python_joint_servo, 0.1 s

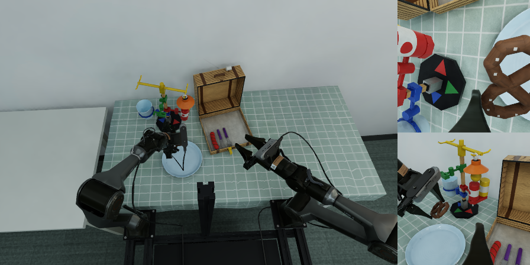R joints 42 43 -18 1 -10 -1, 205 -114 260, 75 64 -14, 64 -76 -7, 47. L joints -26 83 -48 3 30 60, 303 144 129, 45 -22 -86, -89 -1 -46, 55. Camera -155 49 981, 50 -1 -87, -7 -100 -2
right.servo_j([0.734, 0.747, -0.316, 0.013, -0.180, -0.017])
right.gripper.move(0.047)
left.servo_j([-0.461, 1.454, -0.842, 0.050, 0.521, 1.054])
left.gripper.move(0.055)

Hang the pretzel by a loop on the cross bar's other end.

right.gripper.move(0.048)
left.servo_j([-0.403, 1.360, -0.801, -0.036, 0.410, 0.970])
left.gripper.move(0.015)
